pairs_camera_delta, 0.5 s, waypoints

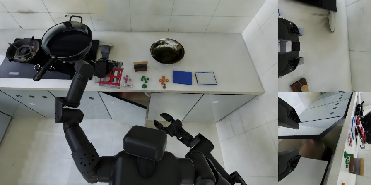R 133 178 1069, -63 -42 65, 73 -60 31, 50. L -181 -213 1080, 12 -33 94, 99 15 -8, 24. Camera 961, 0 -47 -88

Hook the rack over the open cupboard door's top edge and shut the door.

R: position x=+0 y=+0 z=+0 rotation rx=+0.0 ry=+0.1 rz=+0.0 grip=+1 | L: position x=+72 y=+155 z=-72 rotation rx=+31.8 ry=+8.9 rz=+1.2 grip=-15
